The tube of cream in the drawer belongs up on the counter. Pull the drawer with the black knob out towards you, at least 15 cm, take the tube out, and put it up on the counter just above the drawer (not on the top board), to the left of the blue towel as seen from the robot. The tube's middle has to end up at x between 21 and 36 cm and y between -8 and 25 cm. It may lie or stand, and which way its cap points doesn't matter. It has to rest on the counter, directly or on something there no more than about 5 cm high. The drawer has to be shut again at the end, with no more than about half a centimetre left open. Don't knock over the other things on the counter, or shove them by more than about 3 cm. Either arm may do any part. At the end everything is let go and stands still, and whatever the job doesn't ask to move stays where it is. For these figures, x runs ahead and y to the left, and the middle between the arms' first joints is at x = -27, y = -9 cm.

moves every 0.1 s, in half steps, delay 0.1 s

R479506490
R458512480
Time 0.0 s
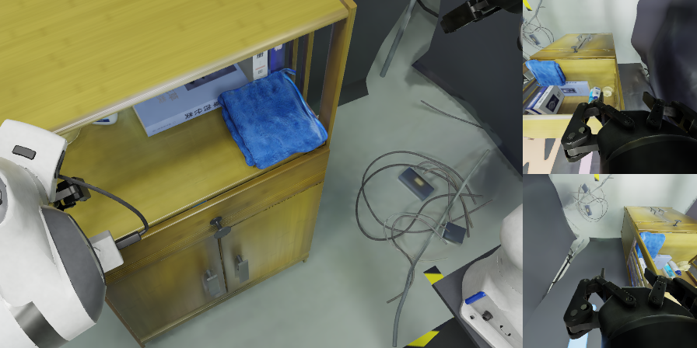C560 R584666418477587543414502449087e644622280 L428668333478589540411499454087e509622207

R426520464503500503500
R402524453503502506500
R378530440506504509500
R365534433506504509500
R355538429507504510500
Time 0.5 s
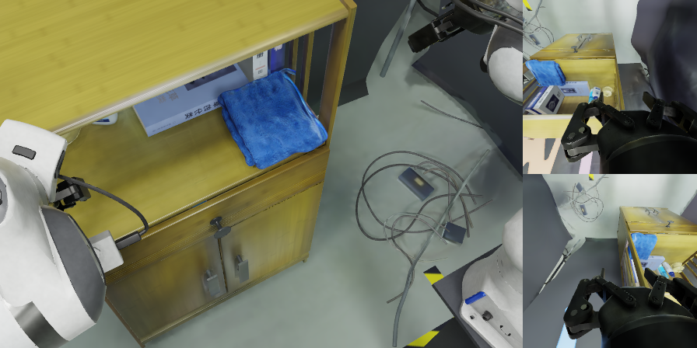C560 R568670410476587543414502449087e645623281 L428668333478589540411499454087e509622207

R352540429507504510500
R354546430506504509500
R352554432504504507500
R354568436503504509500
R355580437501504510500
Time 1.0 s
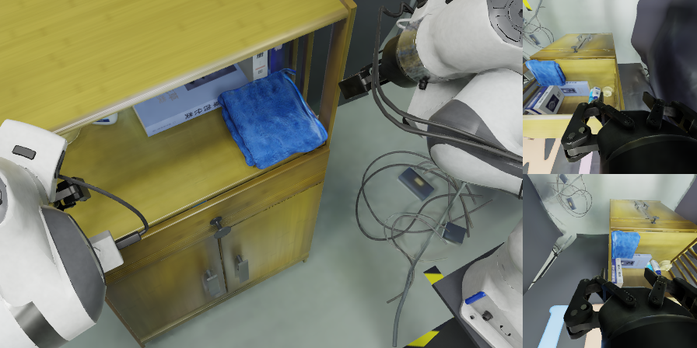C560 R542677396473584548414501449087e645620283 L428668333478589540411499454087e509622207

R362598439503504511500
R371612439501504513500
R382626442501504513500
R393636448501504513500
R404646453501504513500
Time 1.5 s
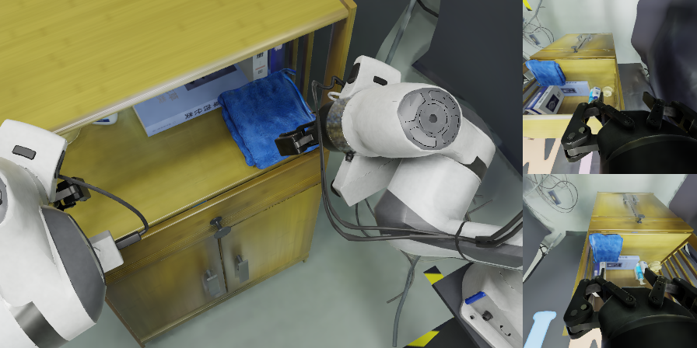C560 R518695383468579552414499450087e631612288 L428668333478589540411499454087e509622207

R413654456501504513500
R424660459501504513500
R430662459500504514500
R433662460501504516500e309576471
R434668461504504516500e318610454
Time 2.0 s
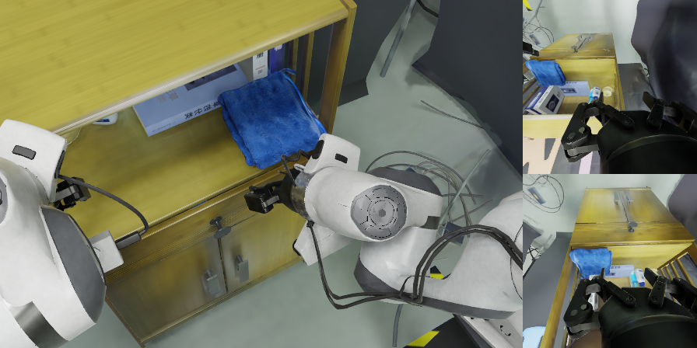C560 R506723374464574556413495451087e601612286 L428668333478589540411499454087e509622207

R438672462505504517500e334644438
R441674468510506516500e355678420
R451662481513506513500
R455642494517506512500
R456612498514504512500
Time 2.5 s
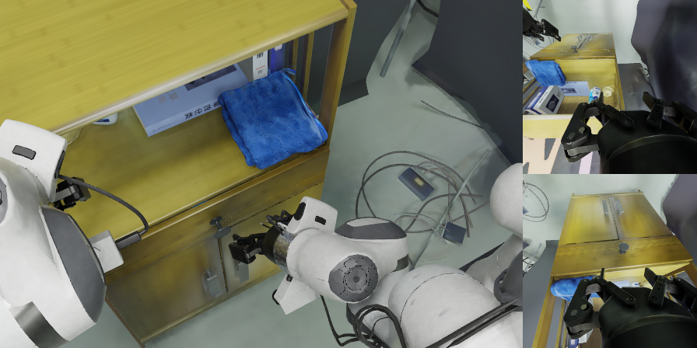C560 R498753365459572557413489452087e577632278 L428668333478589540411499454087e509622207

R459590498511504511500
R466556502507502510500
R473530507506502509500
R479512510503502506500
R484504507
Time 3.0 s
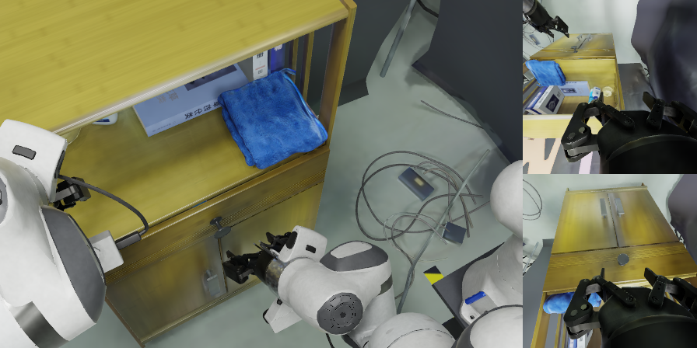C560 R494766364458567561413489452087e572651270 L428668333478589540411499454087e509622207

R487504504
R490504504
R490504504
R494504503
R499504501
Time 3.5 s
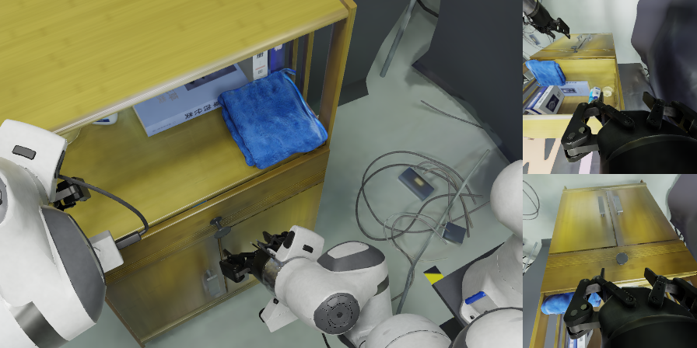C560 R493766364457566562413488453087e571652270 L428668333478589540411499454087e509622207

R500504500
hold
hold
hold
hold
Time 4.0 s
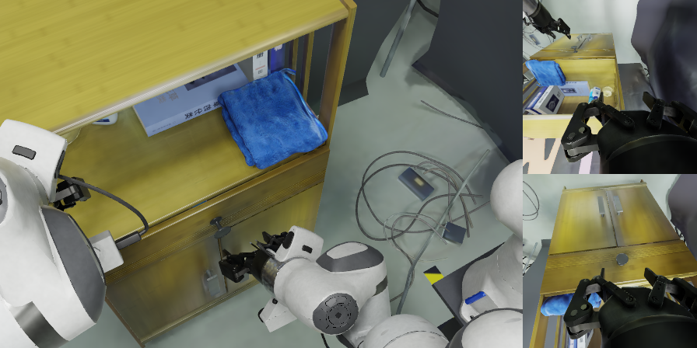C560 R492767364457566562413488453087e570653270 L428668333478589540411499454087e509622207

hold
R491510511500498500493
R484522521500498500493
R470542538500500500495
R457556550
R448564556
R444566557
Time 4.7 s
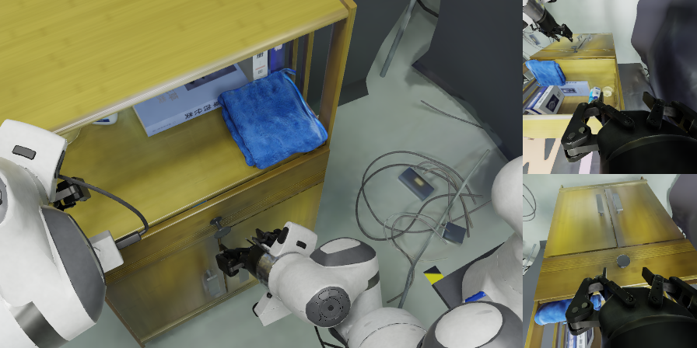C560 R489772369457566562412486454080e564658274 L428668333478589540411499454087e509622207

R448560547
R454552539
R461540526501494499500
R469530517501494499500
R477520505
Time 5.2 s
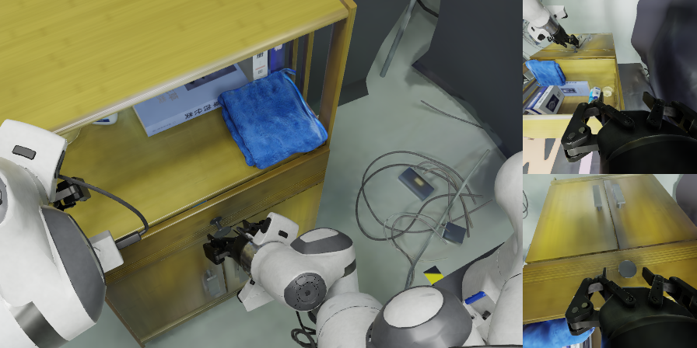C560 R482781379457566562412486454080e555668281 L428668333478589540411499454087e509622207

R484512498
R489504494500496497460
R492502494499496499460
R494500494499498499460
R496498499499498499460
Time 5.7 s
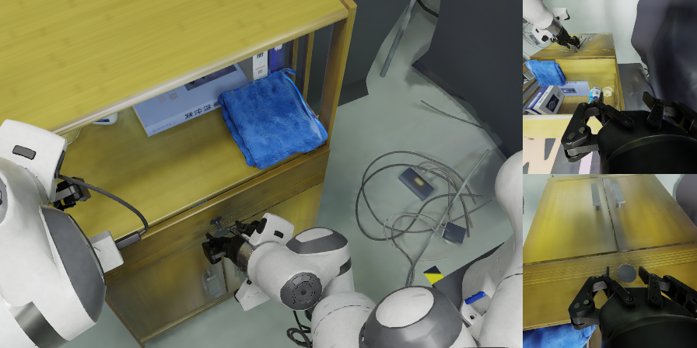C560 R481783379457565562413487453063e553671282 L428668333478589540411499454087e509622207

R497496500499498499460
R497494503499500499460
R501496504500502497460
R501496504500502497460
R501496504501502499460
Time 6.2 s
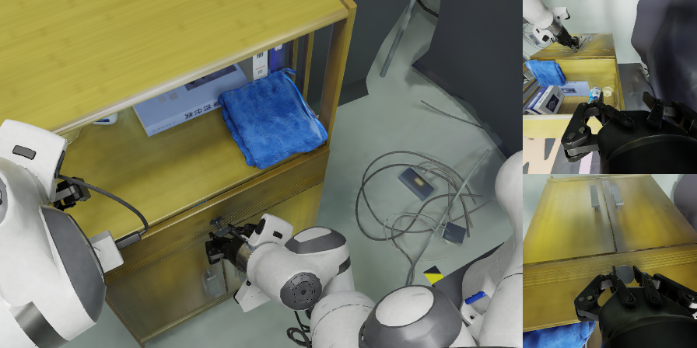C560 R480784378456566561413486452042e553670282 L428668333478589540411499454087e509622207

R501496504
R501496504
R501496504
R501496504
R509496492 L513516507499502499500
R516496479 L524532513494502497500
R527496457 L545558526492504497500
R540496433 L560576539489506494500
R556496403 L576596552487506493500
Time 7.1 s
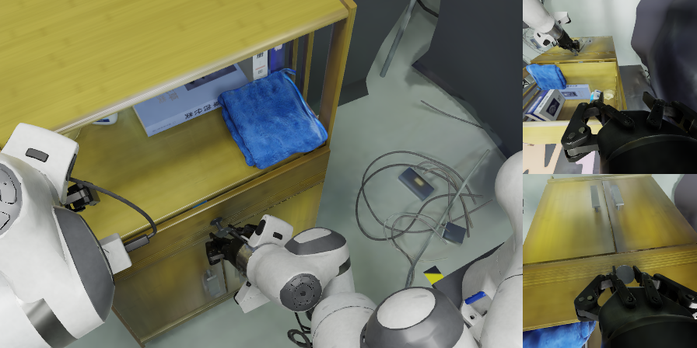C560 R480784377456566561413487452042e555670280 L431673334479590538410498455087e509622208

R568496381 L583608559486508491500
R578496365 L585616562485508490500
R581494357 L588618562483508488500
R583494355 L588618562483506488500
R583494355 L588618562482506490500
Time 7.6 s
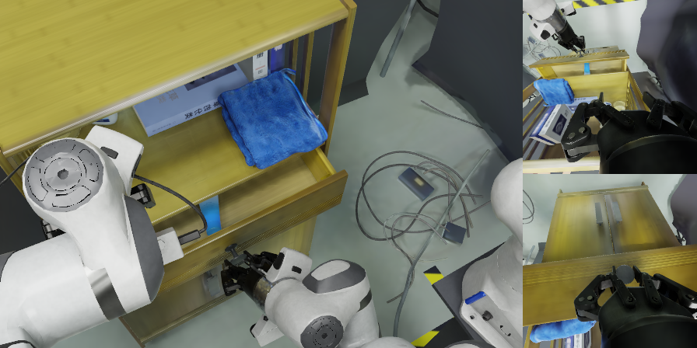C560 R490784360457565563413488453042e571670267 L446692342485594530408498461087e502614214

R581494360 L590620563480506488500
R578494362 L590622563480508488500
R571494375494498500490 L584616561482506490500
R564494388494498500490 L578606560482506490500
R554494409494498500490 L566586556485504490500
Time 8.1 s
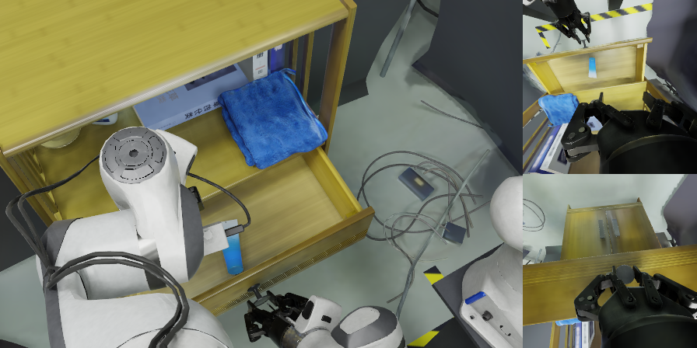C560 R502784339457564564413488453042e595669256 L462714350491597520406498467087e493601232

R545494426494498500490 L556568552487502490500
R532494450 L538544542493500493500
R522494468 L525524531497500494500
R516494479 L517508523
R513492485 L512500519
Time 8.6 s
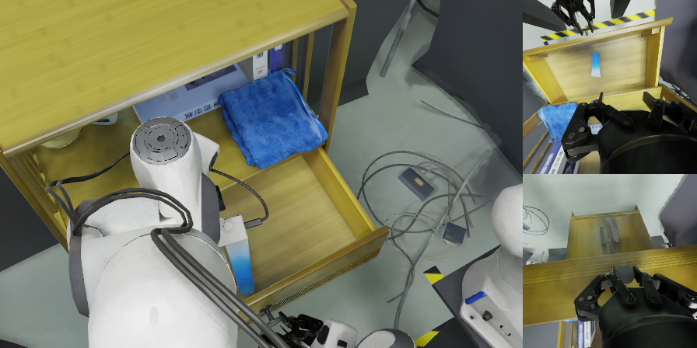C560 R507784329457565563413488453042e607667254 L468724355494599514405499469087e488596249

R512492486 L511496514
R510492487 L511496514
R507492493 L508498511
R504492499 L506500509
R501492504 L504502504
